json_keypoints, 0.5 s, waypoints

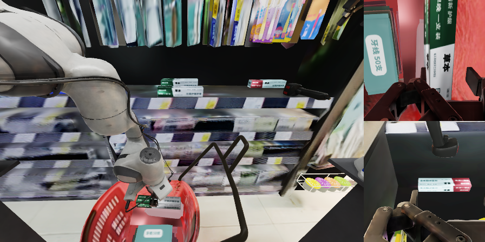R 348 -630 291, 46 1 -89, 0 100 0, 87. L 178 109 -447, 19 4 -98, 98 -6 18, 57. Camera -217 -4 198, 88 -2 -47, -2 -100 1
{"right": {"points": [293.0, -631.1, 397.9, 348.7, -684.0, 291.3, 348.2, -577.0, 291.7]}, "left": {"points": [155.8, 103.8, -329.2, 215.8, 106.6, -440.0, 140.4, 111.4, -454.0]}}

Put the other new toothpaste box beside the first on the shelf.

{"left": {"points": [159.6, 95.6, -391.2, 216.0, 99.8, -503.0, 145.3, 103.7, -515.4]}}
